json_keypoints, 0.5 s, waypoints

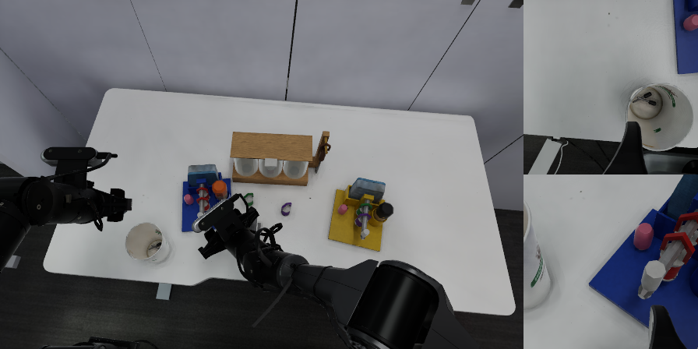R 293 147 141, 51 55 -66, 72 -69 -2, 38. L 258 329 290, 31 2 -95, 10 -99 1, 56. Camera 83 24 858, 42 4 -91, 9 -100 0
{"right": {"points": [231.5, 81.2, 219.8, 272.1, 167.3, 141.2, 313.8, 127.4, 140.1]}, "left": {"points": [221.0, 325.9, 404.0, 262.3, 290.8, 290.4, 254.6, 366.5, 289.7]}}

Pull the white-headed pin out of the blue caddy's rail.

{"right": {"points": [225.3, 90.7, 224.4, 263.3, 179.5, 147.8, 306.1, 142.5, 147.0]}, "left": {"points": [221.1, 325.9, 404.0, 262.2, 290.8, 290.3, 254.5, 366.5, 289.7]}}
